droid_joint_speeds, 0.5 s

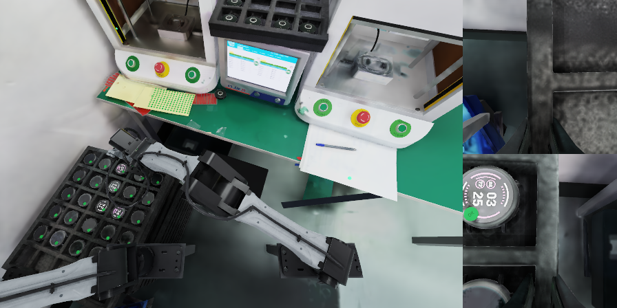R joints 60 170 144 -33 -4 -12, 313 343 -87, 19 49 -85, 95 -30 5, 15. L joints 105 123 52 -2 15 30, -56 597 -90, 18 34 -93, 95 -30 7, 15. Camera 52 2 569, 42 0 -91, 0 -100 0

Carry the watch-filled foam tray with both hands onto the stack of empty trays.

[0.00, -0.01, -0.01, 0.00, 0.01, 0.01, 1.00, 0.00, 0.00, 0.00, 0.00, 0.00, 0.00, 1.00]
